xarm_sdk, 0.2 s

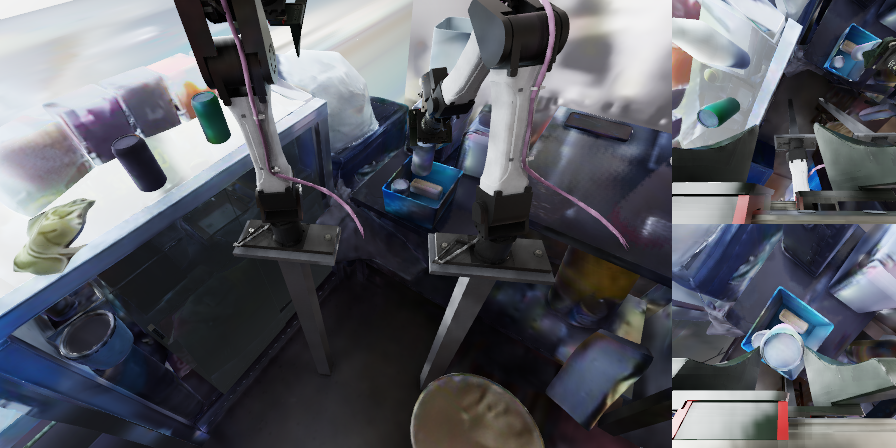R 413 -99 251, 67 8 -74, 14 -99 1, 64. L 271 251 578, 45 0 -89, -1 -100 -1, 87. Camera -423 -3 818, 65 16 -74, 16 -98 -7
right.set_servo_cartesian([413.5, -99.2, 251.5, 179.0, -42.6, 8.7])
right.set_gripper_position(623)
left.set_servo_cartesian([271.0, 251.4, 577.7, -179.3, -26.5, -0.8])
left.set_gripper_position(850)

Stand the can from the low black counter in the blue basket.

right.set_servo_cartesian([407.3, -103.0, 194.8, 177.2, -39.0, 10.4])
right.set_gripper_position(223)
left.set_servo_cartesian([271.1, 251.3, 578.0, -179.4, -26.6, -0.8])
